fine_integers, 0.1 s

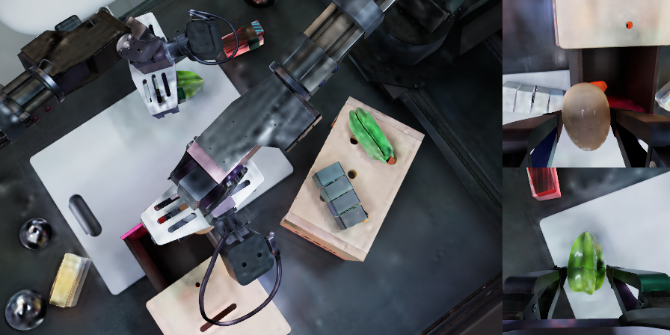R -136 89 44, 6 20 -98, 94 -34 -1, 48. L 73 4 137, 2 -24 -97, -2 -97 24, 38. Camera 164 30 794, -15 11 -98, 57 82 1
-13647,8894,4446,-24515,-17279,-2527,4769,7319,429,13749,28972,-255,359,3773

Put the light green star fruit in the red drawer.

-13567,8692,3636,-24575,-17369,-2426,3494,8093,-3564,13964,28695,-214,122,2772
